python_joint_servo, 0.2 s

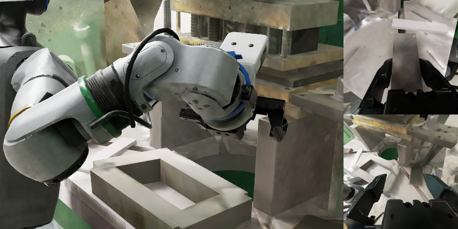R joints 44 -64 -80 -5 42 46 84, 157 -347 202, 72 38 -58, 45 -89 -2, 82. L joints 23 61 26 -14 -27 16 -71, 191 223 23, 36 -69 -63, -86 -50 5, 53. Camera -273 -755 421, 58 75 -32, 79 -61 0
right.servo_j([0.762, -1.123, -1.397, -0.095, 0.740, 0.801, 1.461])
right.gripper.move(0.082)
left.servo_j([0.408, 1.072, 0.459, -0.237, -0.468, 0.288, -1.235])
left.gripper.move(0.053)

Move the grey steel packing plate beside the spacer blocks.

left.servo_j([0.395, 1.075, 0.478, -0.253, -0.477, 0.282, -1.239])
left.gripper.move(0.011)
